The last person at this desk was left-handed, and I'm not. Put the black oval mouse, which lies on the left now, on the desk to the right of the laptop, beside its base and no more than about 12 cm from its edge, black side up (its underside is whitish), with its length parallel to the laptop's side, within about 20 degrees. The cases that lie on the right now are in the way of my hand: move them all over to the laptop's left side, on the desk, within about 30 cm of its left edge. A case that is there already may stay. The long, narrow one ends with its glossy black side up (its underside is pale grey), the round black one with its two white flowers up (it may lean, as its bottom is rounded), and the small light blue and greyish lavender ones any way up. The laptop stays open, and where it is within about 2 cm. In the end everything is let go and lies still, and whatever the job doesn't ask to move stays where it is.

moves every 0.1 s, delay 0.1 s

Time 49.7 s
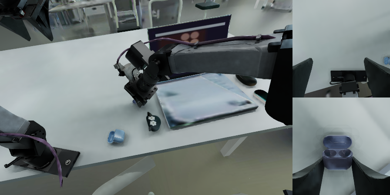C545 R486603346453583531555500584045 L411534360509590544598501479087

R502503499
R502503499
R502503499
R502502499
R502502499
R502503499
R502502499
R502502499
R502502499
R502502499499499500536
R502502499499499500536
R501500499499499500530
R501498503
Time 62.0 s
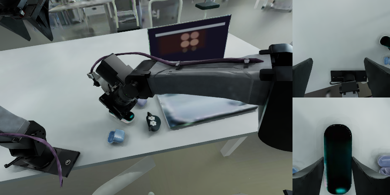C545 R465601331446576537556500583046 L411534360509590544598501479087

R489501507503499504490
R493502505502499502490
R494504504
R494501504
R495501504
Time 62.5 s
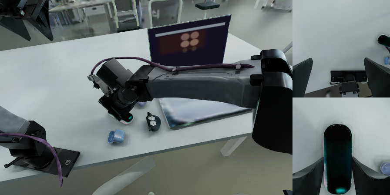C545 R463602332444574538556500583046 L411534360509590544598501479087

R496501503
R496501503
R496501503
R497501503
R498501502
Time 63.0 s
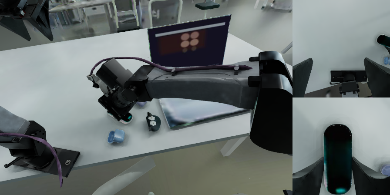C545 R462602333443573538556500583046 L411534360509590544598501479087

R499501502
hold
hold
R501501500
R501502501
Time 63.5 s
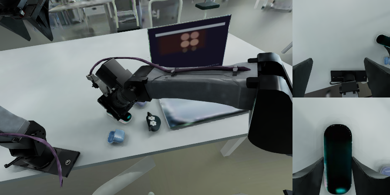C545 R461602333443573538555500584046 L411534360509590544598501479087

R501502500
hold
R501502500
R501501500
R501501500500500500535
R501501500500500500535
R502502500500500500530
R503501500
R502499499
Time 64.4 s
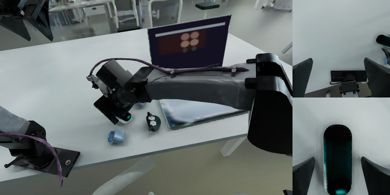C545 R461603333442572538555499584079 L411534360509590544598501479087

R503498499
R503499499
R504493498
R506488497
R510467495
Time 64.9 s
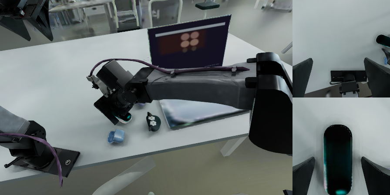C545 R461603333442572538555500584079 L411534360509590544598501479087

R513447492
R514432496501501502500
R510418502503502506500
R520417516504505508500
R529421528505508509500
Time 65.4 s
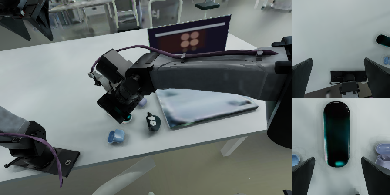C545 R470595328450579534555499584079 L411534360509590544598501479087

R550425542504512507500
R566433549502515504500
R565441547502514503500
R558446541502512503500
R538455527502508503500
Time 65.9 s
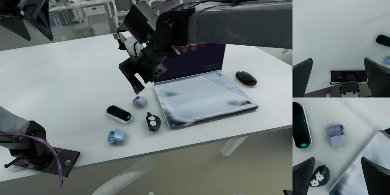C545 R493577345456579542569499573079 L411534360509590544598501479087

R522461517503505504500
R504462509505501506500
R497463505506500507500
R495463504506499507500
R495464504506500507500
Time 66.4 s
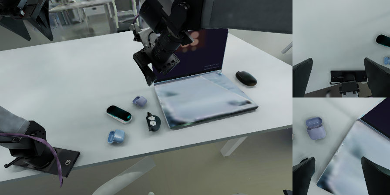C545 R503575350462582543573498568079 L411534360509590544598501479087

R495463504506500507500
R496463505506500507500
R497468504506500506500
R498477501504500504500
R498489501502500502500
R499499502
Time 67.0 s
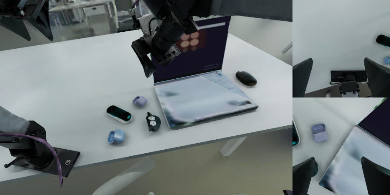C545 R501565350457577547573499568079 L411534360509590544598501479087

R500505501
R500506500
R500506500
R500506500
R500505500
R500505500
R500505500
R500505500
R500505501
R500505500
R500505500
R500505500
R500505500
R500505500
R500505500
R500504500
R500504500
R500504500
hold
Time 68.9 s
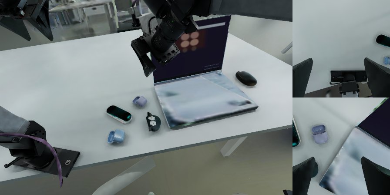C545 R501565351457577547573499568079 L411534360509590544598501479087

done
